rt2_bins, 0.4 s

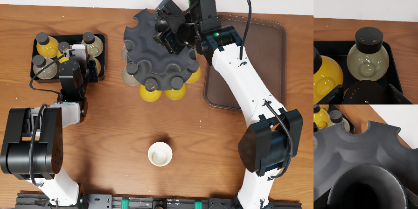R 495 13 242, 47 62 -63, 81 -58 4, 52. L 475 272 104, 91 5 -41, 6 -100 0, 42. Camera 37 26 905, 33 0 -94, 3 -100 2

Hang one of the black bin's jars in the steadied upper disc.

0 128 128 128 127 128 128 163 130 128 129 128 126 128 155
